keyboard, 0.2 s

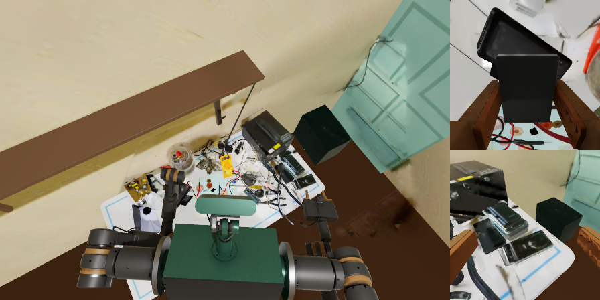R 439 1191 320, 6 35 93, 100 0 -6, 72. L -263 1252 352, 0 100 2, -4 -2 100, 33. Camera 1367, -1 91 42, 100 1 0

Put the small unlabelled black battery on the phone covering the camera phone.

R> x1 L> a1 f33 s2 x10
